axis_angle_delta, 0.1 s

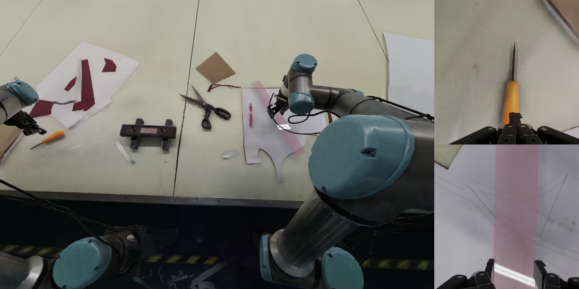R 608 -291 44, 1 0 -100, -40 92 0, 52. L 464 800 70, 0 0 -100, 79 61 0, 0. Camera 114 -17 782, 40 2 -92, 3 -100 0

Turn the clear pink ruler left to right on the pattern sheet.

right position: 1.9 -0.3 0.1; rotation: 0.00 0.05 1.00 8.1; gripper: 3.6
left position: 0.0 0.0 0.0; rotation: -0.15 0.78 0.61 0.1
